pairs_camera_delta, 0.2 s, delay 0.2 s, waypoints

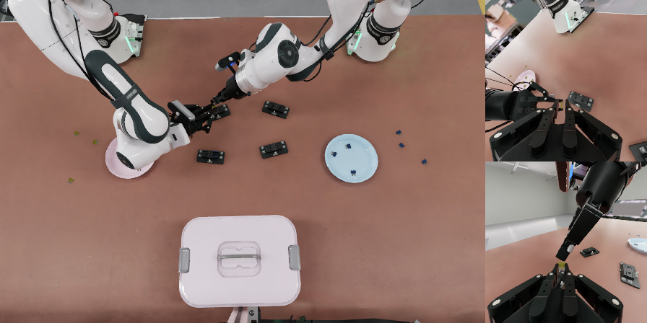R -109 -183 1053, 63 -53 57, 74 64 -22, 16. L -89 -208 1031, -58 17 79, 62 -53 57, 18. Camera 1034, -2 -35 -94

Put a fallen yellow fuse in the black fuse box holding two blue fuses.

R: position x=+0 y=+0 z=+0 rotation rx=-0.1 ry=+0.8 rz=+0.0 grip=-16 | L: position x=-6 y=+7 z=+10 rotation rx=-0.2 ry=+0.1 rz=+0.3 grip=-1
